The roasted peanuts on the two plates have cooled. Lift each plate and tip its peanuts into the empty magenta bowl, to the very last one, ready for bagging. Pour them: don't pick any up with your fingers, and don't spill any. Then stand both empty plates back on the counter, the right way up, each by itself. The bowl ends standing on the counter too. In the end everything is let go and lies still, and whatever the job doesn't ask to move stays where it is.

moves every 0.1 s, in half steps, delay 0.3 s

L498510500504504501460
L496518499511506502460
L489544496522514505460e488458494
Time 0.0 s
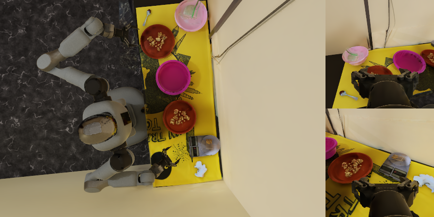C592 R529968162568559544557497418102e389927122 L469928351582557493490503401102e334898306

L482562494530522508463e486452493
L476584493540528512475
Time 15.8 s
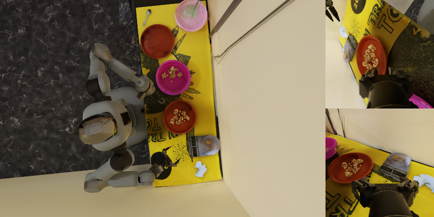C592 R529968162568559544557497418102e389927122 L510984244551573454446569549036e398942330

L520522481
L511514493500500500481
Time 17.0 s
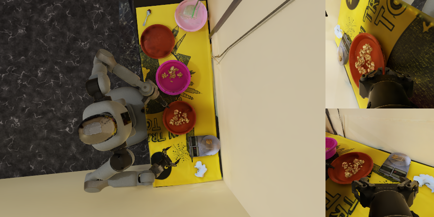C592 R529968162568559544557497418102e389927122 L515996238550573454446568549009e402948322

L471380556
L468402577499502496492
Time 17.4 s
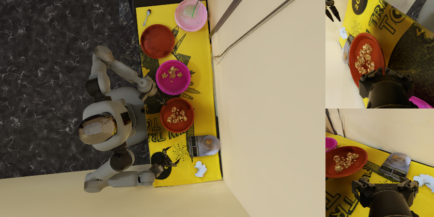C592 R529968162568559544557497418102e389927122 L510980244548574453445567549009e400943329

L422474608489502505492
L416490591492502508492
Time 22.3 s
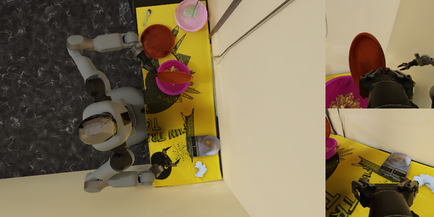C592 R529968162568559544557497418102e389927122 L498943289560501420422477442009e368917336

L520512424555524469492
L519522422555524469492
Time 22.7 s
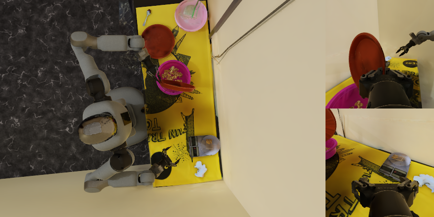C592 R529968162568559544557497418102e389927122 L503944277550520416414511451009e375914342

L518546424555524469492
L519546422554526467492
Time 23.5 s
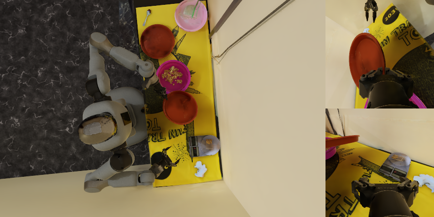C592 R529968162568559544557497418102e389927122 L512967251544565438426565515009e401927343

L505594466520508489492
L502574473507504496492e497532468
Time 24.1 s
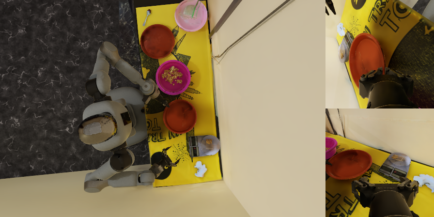C592 R529968162568559544557497418102e389927122 L515992239548574454441567546009e410941333

L503500495500502498523
L503490493500502500523
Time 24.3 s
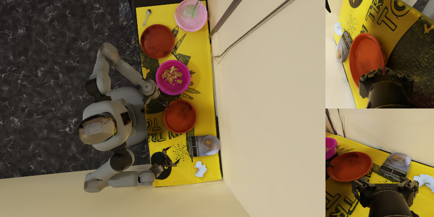C592 R529968162568559544557497418102e389927122 L515995239548575454441566546009e410942332

L501490496500500500520
L503492495500500498506
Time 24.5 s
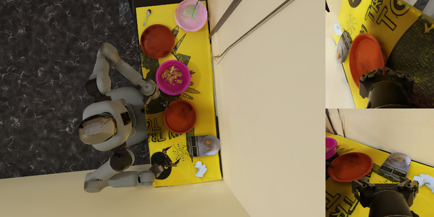C592 R529968162568559544557497418102e389927122 L516996238548574454441567546010e410942331

L502496498
hold
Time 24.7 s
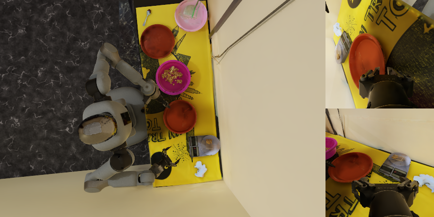C592 R529968162568559544557497418102e389927122 L515995238548575454441566546028e410942331

hold
L493490506500500500506
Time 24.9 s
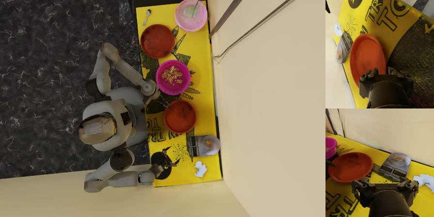C592 R529968162568559544557497418102e389927122 L516995238548575454441566546031e410942331

L483480514500500500506
L475466524
L473456527
L482454518
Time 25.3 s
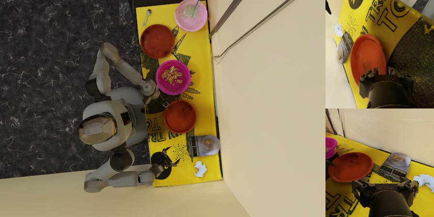C592 R529968162568559544557497418102e389927122 L515993239548575454442567547034e410941332

L488456509
L496446501
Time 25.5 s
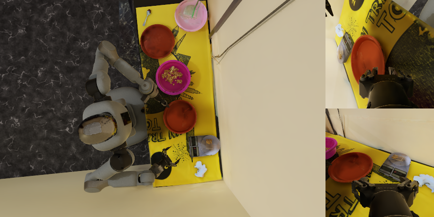C592 R529968162568559544557497418102e389927122 L512990241548575454441566547036e408938335

L506432499
L509442496
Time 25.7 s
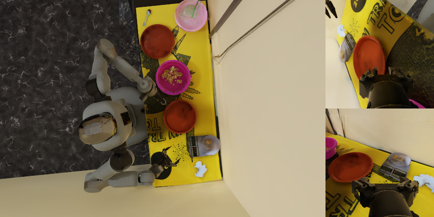C592 R529968162568559544557497418102e389927122 L510986243548575454441566547036e406936337

L507458494e510510492
L503480497e500510492
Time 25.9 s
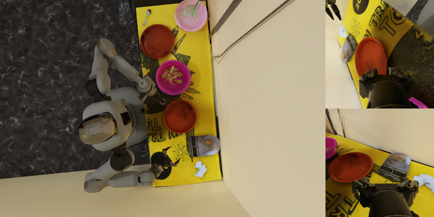C592 R529968162568559544557497418102e389927122 L510981243547575454441566547036e407935338

L502492498
hold
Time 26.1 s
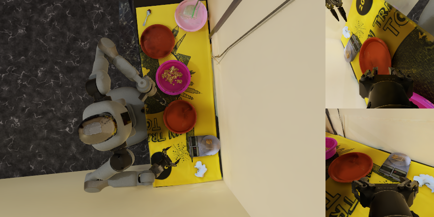C592 R529968162568559544557497418102e389927122 L510975243548575454441566547036e409936338

hold
hold
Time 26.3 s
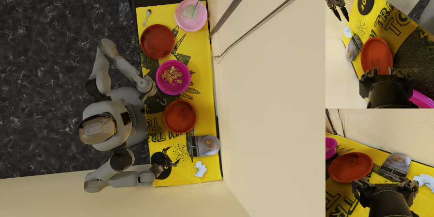C592 R529968162568559544557497418102e389927122 L511974243548575454441566546036e410936337

hold
hold
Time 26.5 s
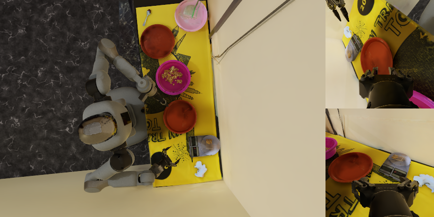C592 R529968162568559544557497418102e389927122 L511974243548575454441566546036e410936337

hold
hold
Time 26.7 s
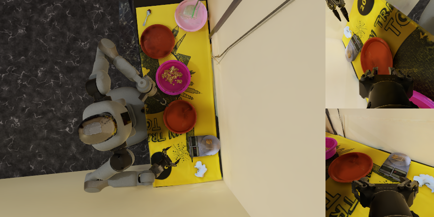C592 R529968162568559544557497418102e389927122 L511974243548575454441566546036e410936337

hold
hold
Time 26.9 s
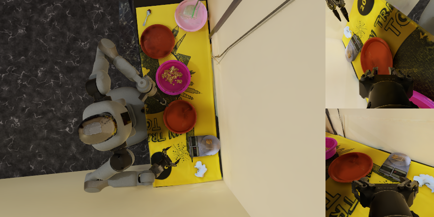C592 R529968162568559544557497418102e389927122 L511974243548575454441566546036e409936337

hold
hold
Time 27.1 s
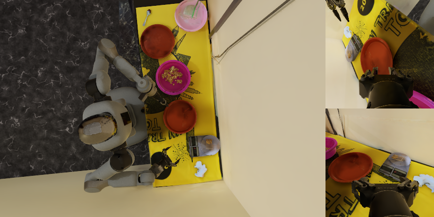C592 R529968162568559544557497418102e389927122 L511974243548575454441566546036e409936337

hold
hold
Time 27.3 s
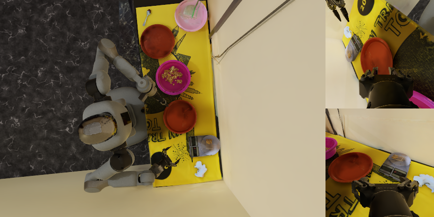C592 R529968162568559544557497418102e389927122 L511974243548575454441566546036e409936337

hold
hold
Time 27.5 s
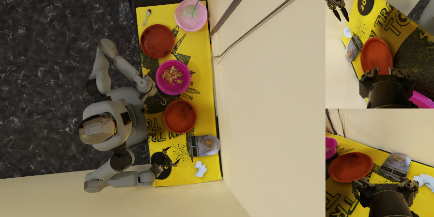C592 R529968162568559544557497418102e389927122 L511974243548575454441566546036e409936337

done
